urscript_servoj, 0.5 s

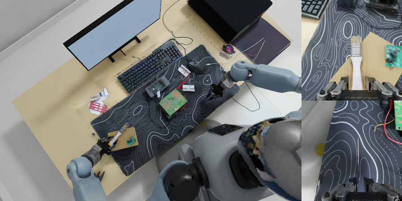R joints -25 29 -40 102 -1 -3 -57, 266 -161 31, -20 43 -88, 91 42 0, 15. L joints 124 -33 -74 -99 -19 0 62, 223 447 123, 27 -47 -84, -86 -50 1, 31. Camera 165 255 1277, 17 -6 -98, -34 -94 0
servoj([-0.4430, 0.5056, -0.7033, 1.7836, -0.0157, -0.0535, -1.0010]) # right
rq_move(219) # right
servoj([2.1626, -0.5673, -1.2906, -1.7341, -0.3322, -0.0051, 1.0767]) # left
rq_move(179) # left

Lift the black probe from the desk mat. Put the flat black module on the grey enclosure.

rq_move(220) # right
servoj([2.2345, -0.6255, -1.4846, -1.7171, -0.3372, 0.0117, 1.2103]) # left
rq_move(176) # left
